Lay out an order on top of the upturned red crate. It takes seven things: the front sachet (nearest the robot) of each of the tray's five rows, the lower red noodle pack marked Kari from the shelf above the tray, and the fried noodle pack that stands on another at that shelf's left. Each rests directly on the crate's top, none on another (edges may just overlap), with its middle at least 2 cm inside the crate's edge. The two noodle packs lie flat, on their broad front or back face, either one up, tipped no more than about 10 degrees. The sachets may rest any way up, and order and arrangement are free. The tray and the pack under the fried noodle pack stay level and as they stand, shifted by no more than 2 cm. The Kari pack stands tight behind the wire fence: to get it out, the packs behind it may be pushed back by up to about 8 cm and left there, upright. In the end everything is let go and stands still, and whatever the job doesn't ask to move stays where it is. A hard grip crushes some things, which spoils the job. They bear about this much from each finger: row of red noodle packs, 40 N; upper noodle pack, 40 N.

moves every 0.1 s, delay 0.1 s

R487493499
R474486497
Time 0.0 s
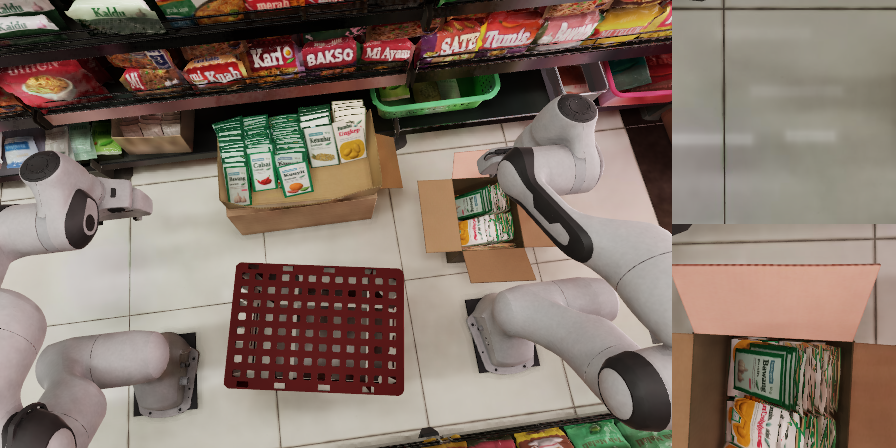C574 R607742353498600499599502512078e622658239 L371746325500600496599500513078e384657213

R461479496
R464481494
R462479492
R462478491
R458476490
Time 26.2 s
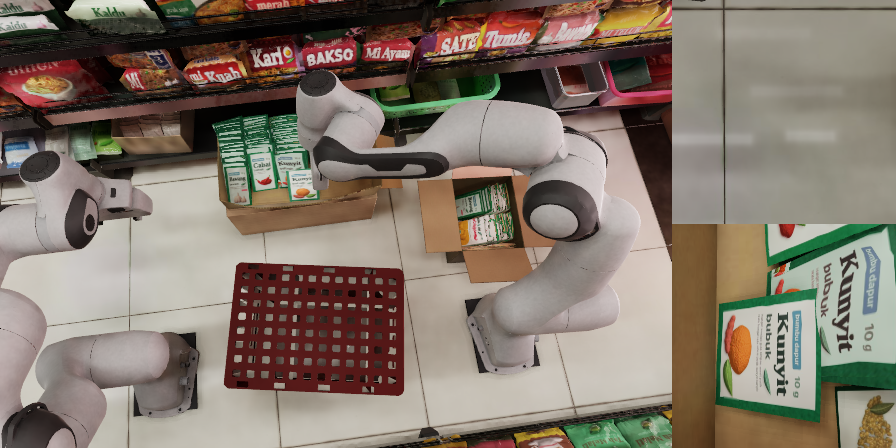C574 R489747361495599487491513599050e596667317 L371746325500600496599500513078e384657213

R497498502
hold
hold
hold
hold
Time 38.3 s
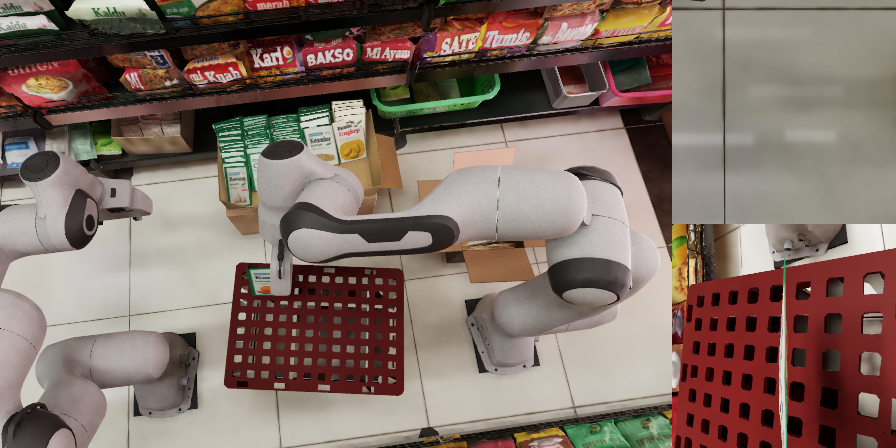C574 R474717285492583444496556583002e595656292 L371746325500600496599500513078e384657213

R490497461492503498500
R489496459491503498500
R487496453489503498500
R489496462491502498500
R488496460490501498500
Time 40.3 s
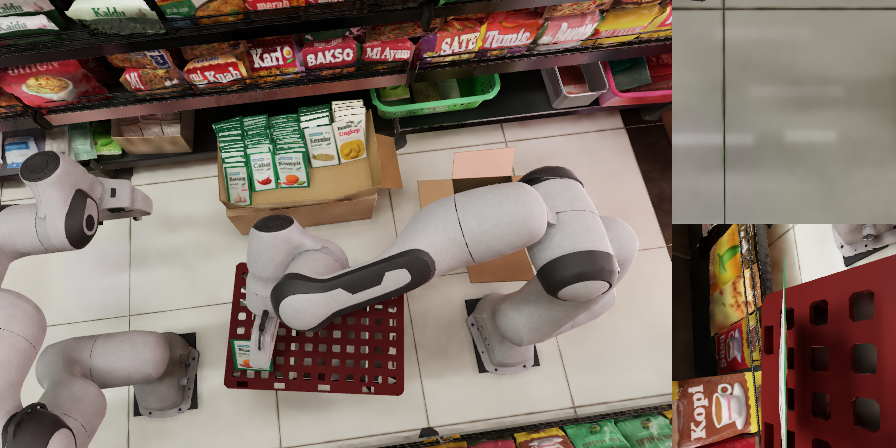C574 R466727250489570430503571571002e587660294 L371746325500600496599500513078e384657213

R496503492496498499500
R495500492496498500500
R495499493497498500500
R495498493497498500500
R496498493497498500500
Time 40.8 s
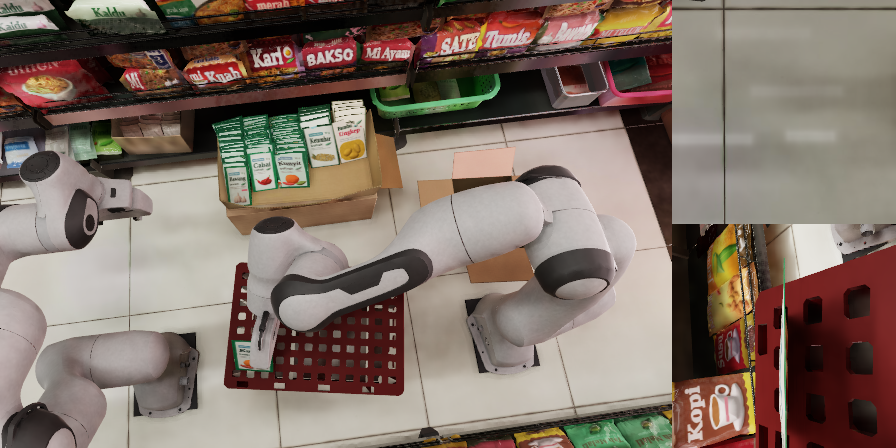C574 R466729250489570430504571570002e586660295 L371746325500600496599500513078e384657213

R496498494497498500500
R496497497
R496497499
R498497500
R499497500
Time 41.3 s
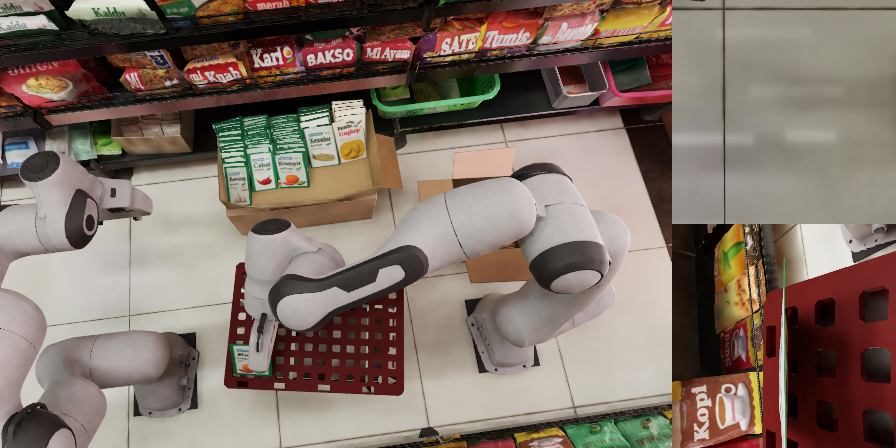C574 R465729248490568427502573568002e585661297 L371746325500600496599500513078e384657213

R501498500
R502499500
R503499500
R503500500
R502500501
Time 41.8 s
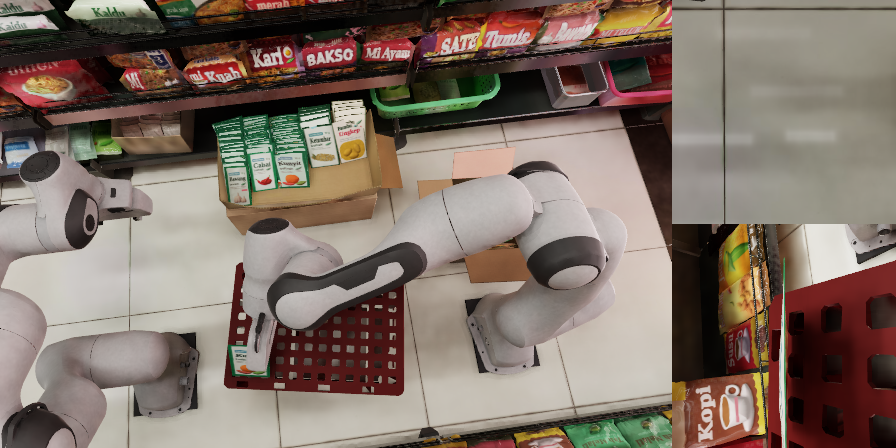C574 R464728248490567427502574568002e584662298 L371746325500600496599500513078e384657213

R502500502
R502500502
R502500502
R502500502
R502500502
R502500502
R502500502
R502500501
R502501500
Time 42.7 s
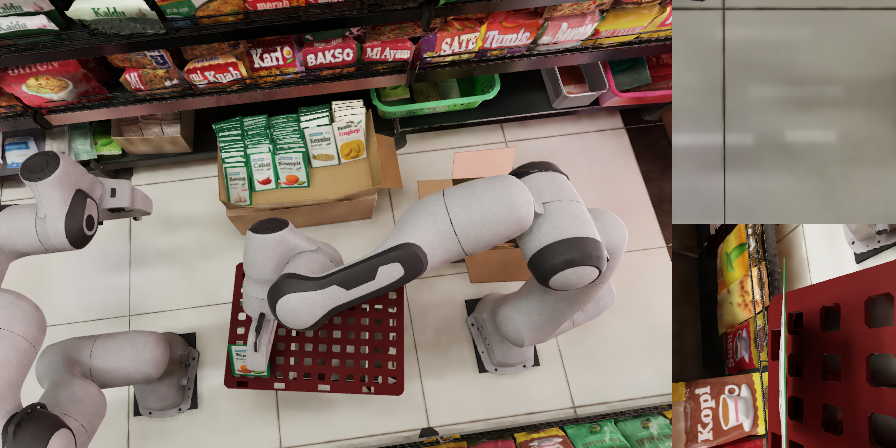C574 R464728248490568427502573568002e585662298 L371746325500600496599500513078e384657213

R502501500
R501502500
R501502500
R501502500500500500514
R500501500500500500512
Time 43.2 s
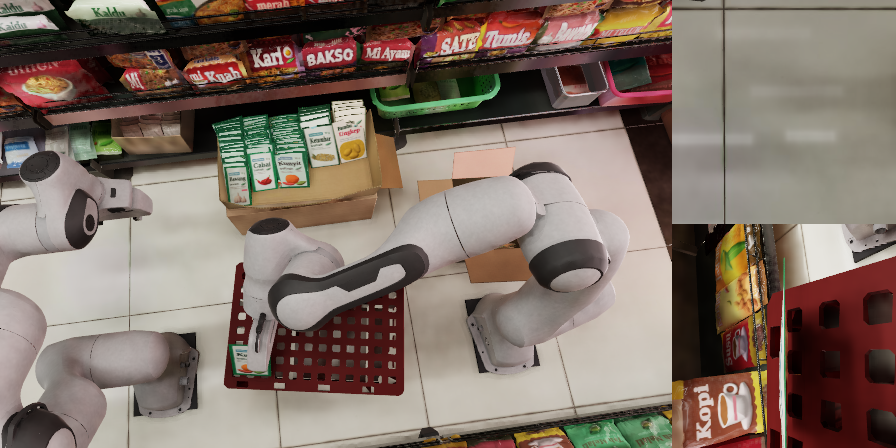C574 R465728248490568428502573568004e585662297 L371746325500600496599500513078e384657213

R500501500500500500508
hold
hold
hold
hold
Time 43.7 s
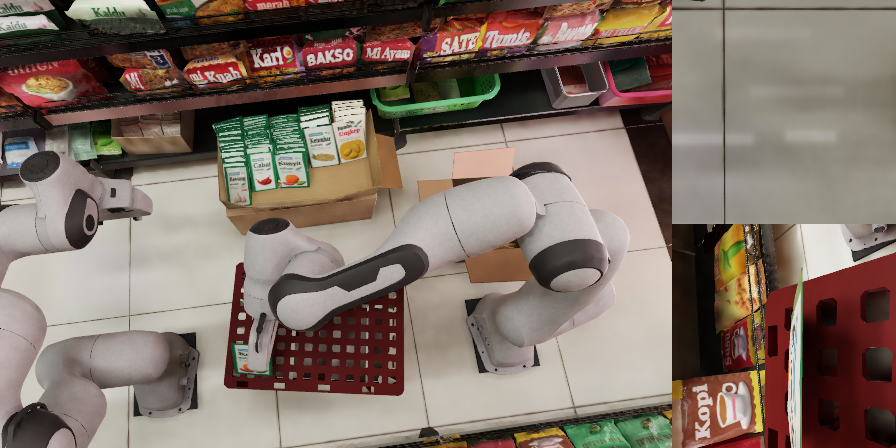C574 R465728248490568428503573569012e585662297 L371746325500600496599500513078e384657213

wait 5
R500499510500500500506
R500499521500500500506
R501488530499500500506
R501475535
R504466543503504500500
R507461548506508500500
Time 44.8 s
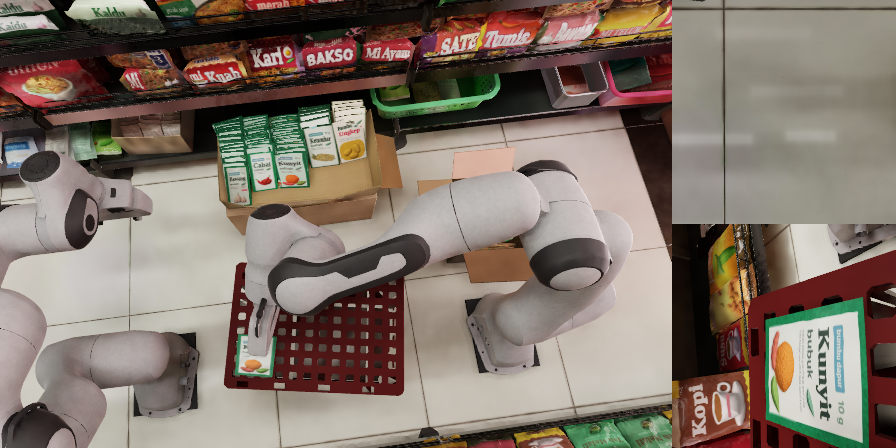C574 R465726257490569428506573569018e587661297 L371746325500600496599500513078e384657213

R511472549510513498500
R514483547512517497500
R513493534510515497500
R514501532511516496500
R515505534511517495500
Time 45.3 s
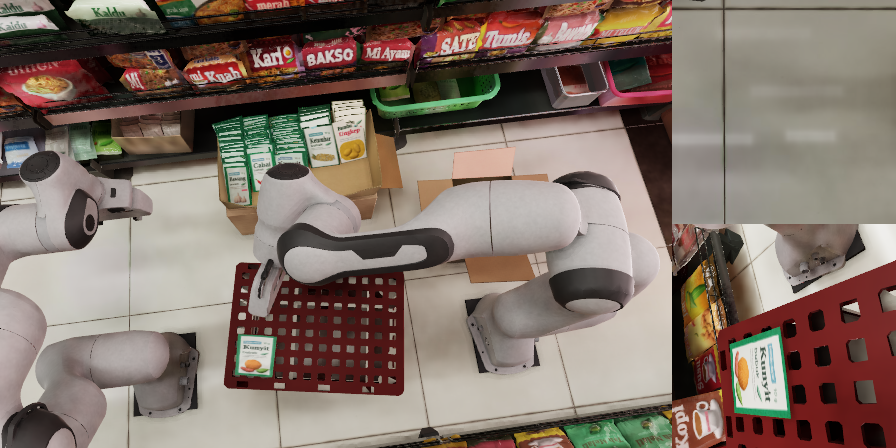C574 R468718275481577439517564575018e594656288 L371746325500600496599500513078e384657213

R512505531509516496500
R512504536509517496500
R512504539510518496500
R510503534509516497500
R510504536510517498500
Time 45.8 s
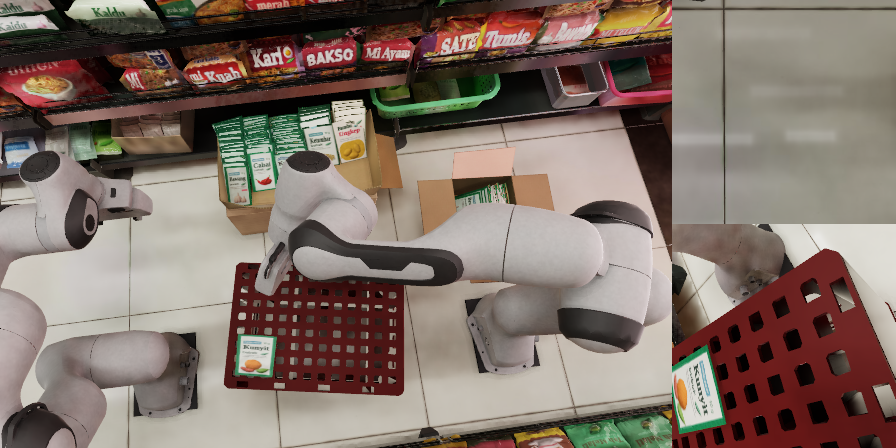C574 R473720289476586454536552578018e597653275 L371746325500600496599500513078e384657213

R509504538511518498500
R508504533509516498500
R509506537510516498500
R510507540511517497500
R509507536511515497500
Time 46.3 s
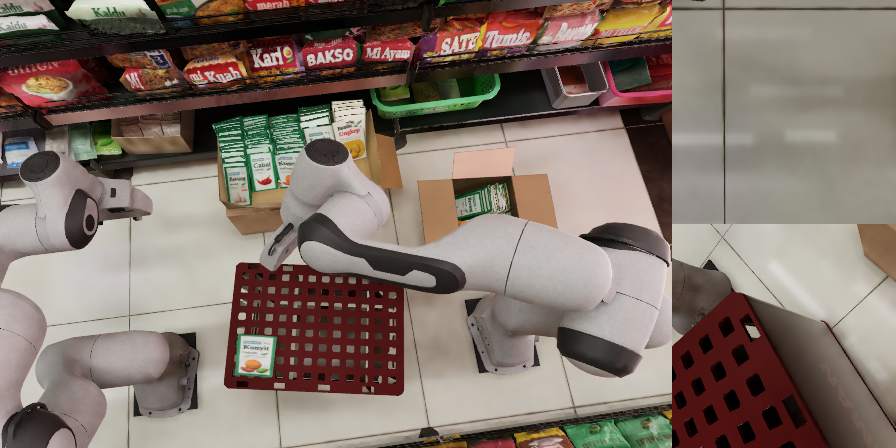C574 R477721303472591469553542574018e598653267 L371746325500600496599500513078e384657213

R510509538512516496500
R511510541512517496500
R509510536511515497500
R509512537511515497500
R509514539512515496500
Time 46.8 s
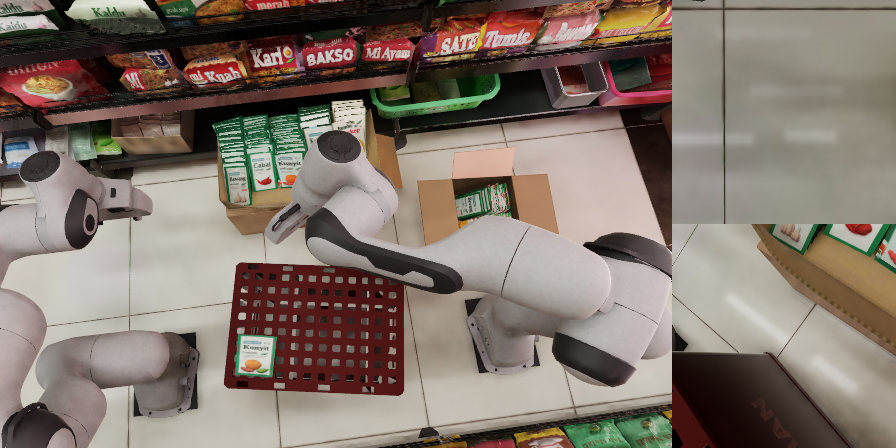C574 R482723318472595487569530567018e598653264 L371746325500600496599500513078e384657213

R507514534511514497500
R507516536511515497500
R508518538512516497500
R507517535511514497500
R507519535511514497496
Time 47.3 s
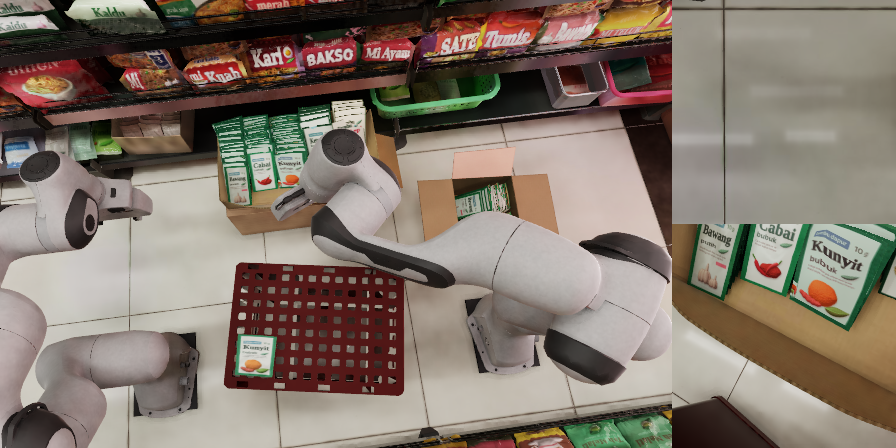C574 R486728332476597505582517555018e596654265 L371746325500600496599500513078e384657213

R506520536511515497500
R505519534510514498500
R504520535510514499500
R504519536510513499500
R504518535511513499500
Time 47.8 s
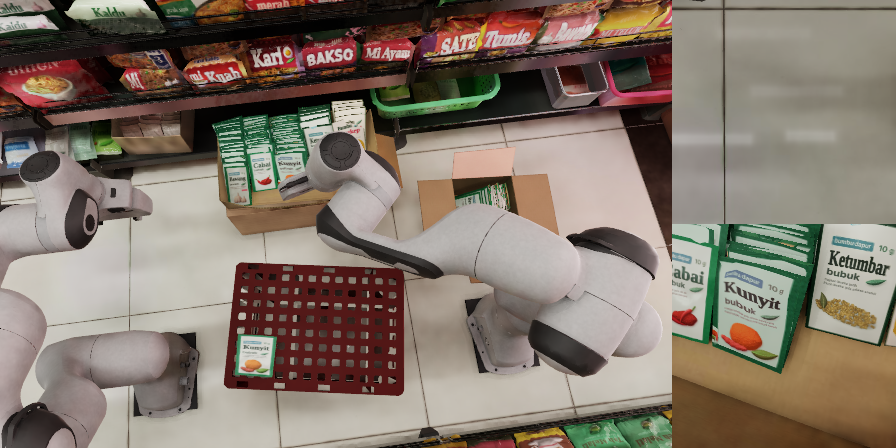C574 R491736346484597521591506540013e591655267 L371746325500600496599500513078e384657213

R501512525509509499500
R499509520509508499500
R496506516508507499500
R495505515508507500500
R494504515507506501500
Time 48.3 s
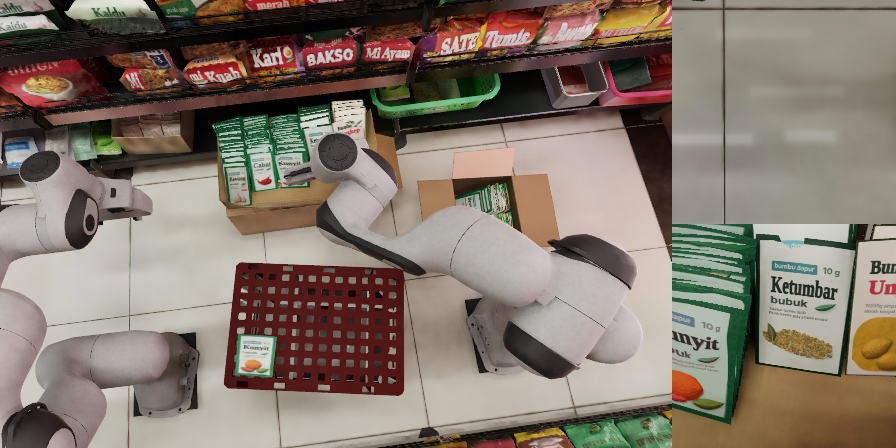C574 R495742355492595530596500528013e584658265 L371746325500600496599500513078e384657213

R492502513506505502500
R491500511505504502500
R490499509504503503500
R489498508503503503500
R488498508503503504500
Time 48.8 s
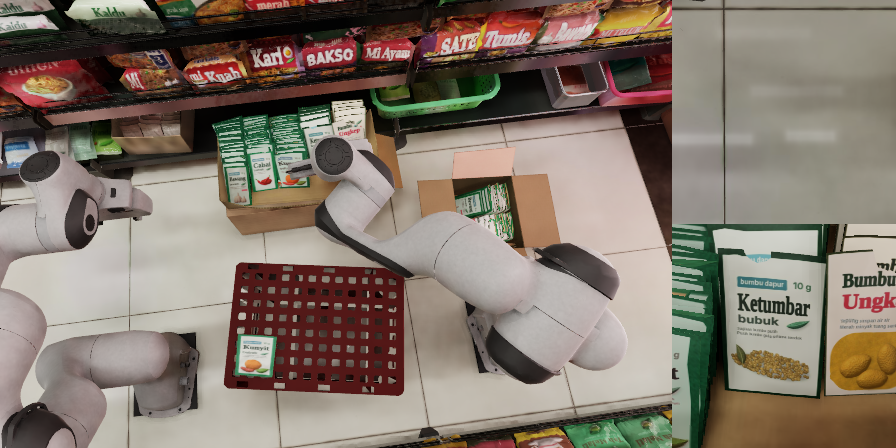C574 R497745360497593536597495522013e579661263 L371746325500600496599500513078e384657213

R487497506503502504500
R486495504502501504500
R486494501502500504500
R485493499501500505500
R485492499501500505500
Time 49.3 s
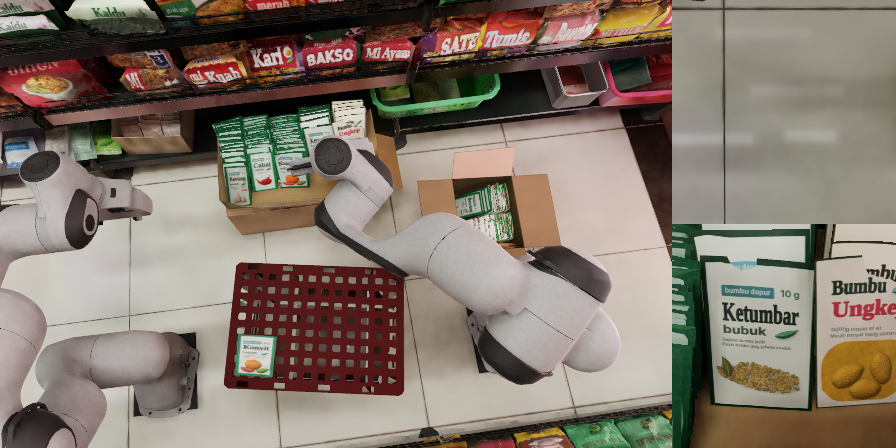C574 R498747362499592538598493520013e577662262 L371746325500600496599500513078e384657213

R485492499501500505500
R487493499500500504500
R491496499
R496498500
hold
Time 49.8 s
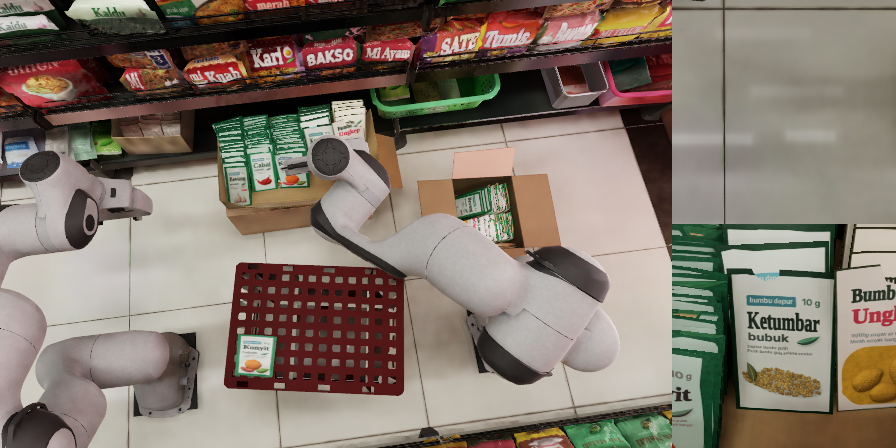C574 R494745362495592539598497520013e576662262 L371746325500600496599500513078e384657213

hold
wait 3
R497502514504500500500
R495502529508500501500
R492503543512500501500
R494503538510499499500
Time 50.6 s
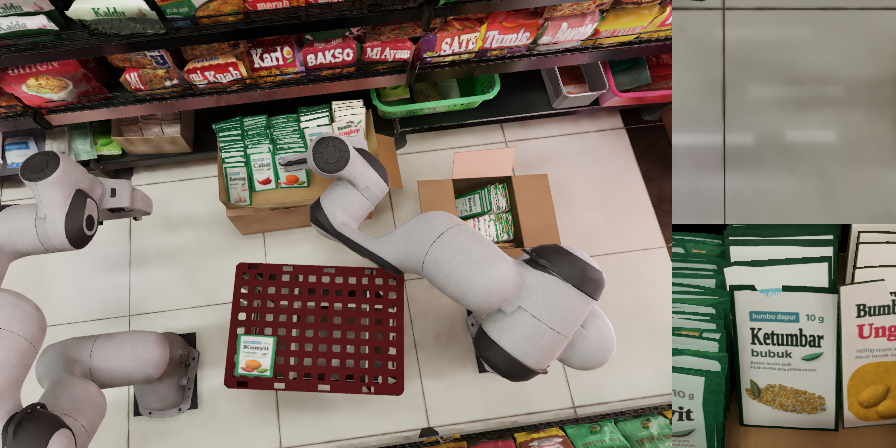C574 R493745366493591542598499519013e574663264 L371746325500600496599500513078e384657213

R493503540511499498500
R490502541512498498500
R488501546513497499500
R490501538511497499500
R490504539510497499500
